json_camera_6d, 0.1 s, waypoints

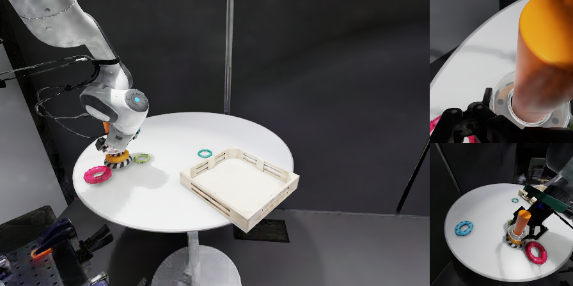R -394 13 918, -52 38 77, 71 -31 63, 84. Camera 529, 1 -88 -48
{"arm": {"position": [-0.394, 0.013, 0.918], "rotation": [-0.479, -0.870, 0.114, 0.710, -0.308, 0.634], "gripper": 0.084}}

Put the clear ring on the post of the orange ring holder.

{"arm": {"position": [-0.393, 0.012, 0.914], "rotation": [-0.501, -0.860, 0.093, 0.697, -0.337, 0.633], "gripper": 0.088}}
